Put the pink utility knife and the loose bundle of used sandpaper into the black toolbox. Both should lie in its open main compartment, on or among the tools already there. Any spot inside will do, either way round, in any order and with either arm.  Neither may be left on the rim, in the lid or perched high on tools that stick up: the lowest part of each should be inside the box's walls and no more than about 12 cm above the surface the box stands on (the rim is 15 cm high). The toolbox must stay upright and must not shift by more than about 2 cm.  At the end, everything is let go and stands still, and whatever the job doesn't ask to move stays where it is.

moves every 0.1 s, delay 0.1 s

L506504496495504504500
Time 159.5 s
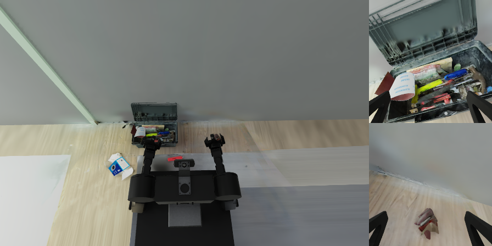C561 R560821396500540592594469514099e583812278 L441822392497540591594531489099e423812273

L513506492489509508500
L519506490486514512490
L521501490486516513490
L523501489485517513488
L523503489484517513494
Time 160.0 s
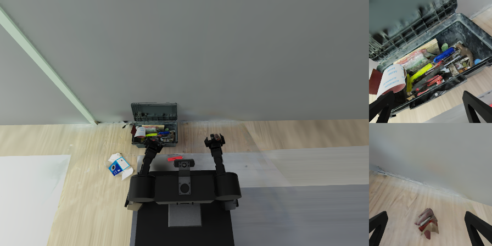C561 R560821396500540592594469514099e583812278 L448829387504563578585539464088e417810278

L523504489484516513490
L522504490485516513493
L523507488484517513489
L521509488483516513493
L520512489483516513490
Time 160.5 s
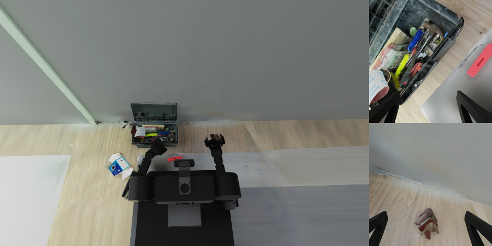C561 R560821396500540592594469514099e583812278 L459833380506585551561537430071e413807292

L522514488483516514494
L525517488482516514490
L530519487482516512493e487468566
L531527488482516512490e482451583
L513536488483519521494
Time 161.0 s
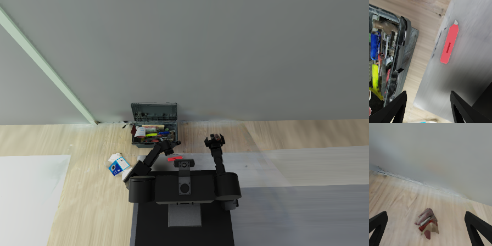C561 R560821396500540592594469514099e583812278 L474840373501598520534518408055e415802312

L513554491487512516495
L525564491492507508500
L525567488494503504500e540510513
L517565489496502503500e536508510
L502555495498501505500
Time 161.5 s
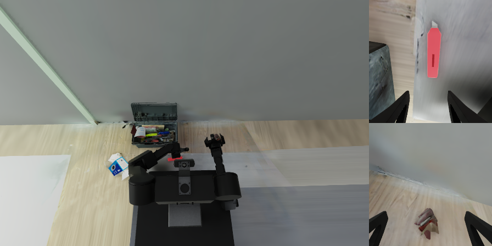C561 R560821396500540592594469514099e583812278 L485869370488599506516508402049e424794333

L497545499498499503500
L499533496
L498523494
L500512495
L502506494
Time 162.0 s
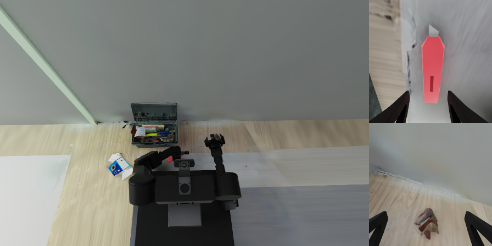C561 R560821396500540592594469514099e583812278 L483882372486599505518508402049e431796335

L504502494
L504502494
L504502494
L504501495
L503500497
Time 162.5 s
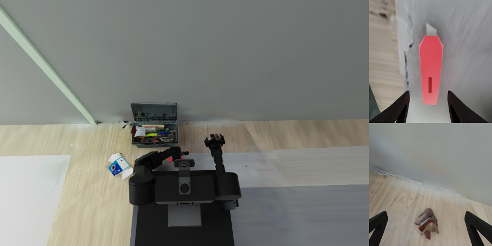C561 R560821396500540592594469514099e583812278 L484883371485599505518508402049e432796335

L501500499
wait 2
L500507499
L500514499500501501500
L499518499
L497518500
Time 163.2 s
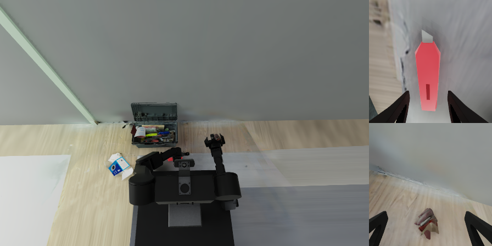C561 R560821396500540592594469514099e583812278 L485886370486599506516508402049e434796335

L494513502
L494509502
L496504503
L498501502
L500500503500500500460
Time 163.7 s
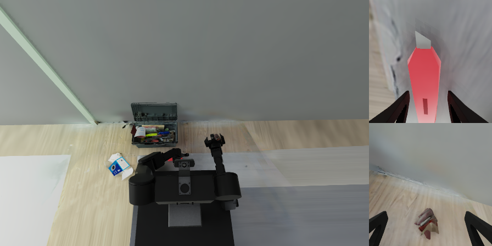C561 R560821396500540592594469514099e583812278 L484891370484599505517507402049e437797336

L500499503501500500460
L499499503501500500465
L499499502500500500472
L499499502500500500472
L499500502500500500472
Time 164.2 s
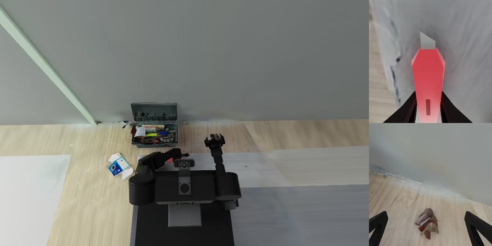C561 R560821396500540592594469514099e583812278 L484891370485599505516507402028e436797336

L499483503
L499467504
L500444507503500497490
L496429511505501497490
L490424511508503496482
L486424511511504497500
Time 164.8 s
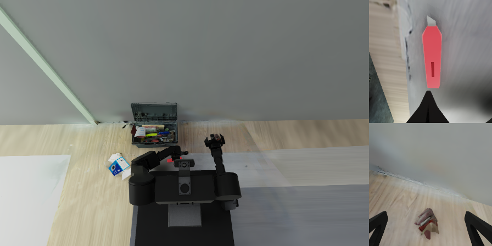C561 R560821396500540592594469514099e583812278 L481871370481598506515509401000e426794334

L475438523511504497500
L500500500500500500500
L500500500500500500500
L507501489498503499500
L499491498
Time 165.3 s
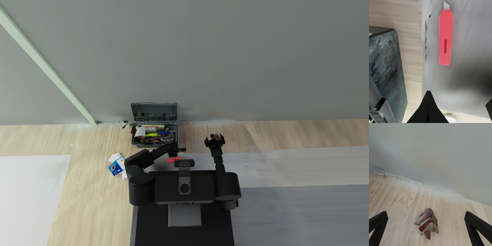C561 R560821396500540592594469514099e583812278 L477857372483598514511516402000e416790334

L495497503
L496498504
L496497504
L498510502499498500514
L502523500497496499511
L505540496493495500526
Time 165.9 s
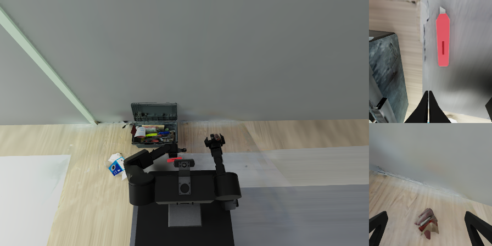C561 R560821396500540592594469514099e583812278 L477858372484598514511515402006e416790334

L512549492492495499517
L512552488491495500525
L506550487491496501516
L502538490493497502515
L501528492495497502508
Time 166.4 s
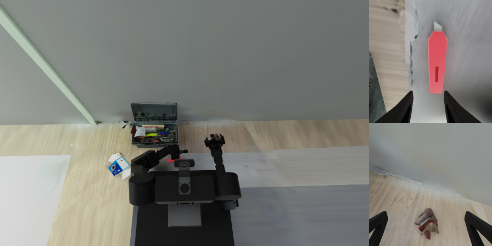C561 R560821396500540592594469514099e583812278 L482877371487599502519504402041e427794335

L501516493497499501505
L501509493
L502505494
L503504494
L503504494
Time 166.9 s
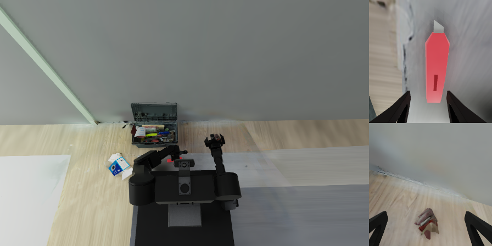C561 R560821396500540592594469514099e583812278 L481882371486599499521502402047e430795336

L503504494
L503503495
L502502497
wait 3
L502507498
L504514496
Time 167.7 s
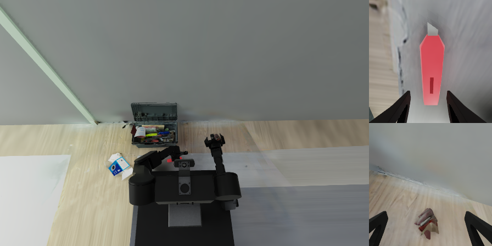C561 R560821396500540592594469514099e583812278 L482883370486599499520501402047e431796335

L502517495
L499518497
L496513500
L495509501
L498503502
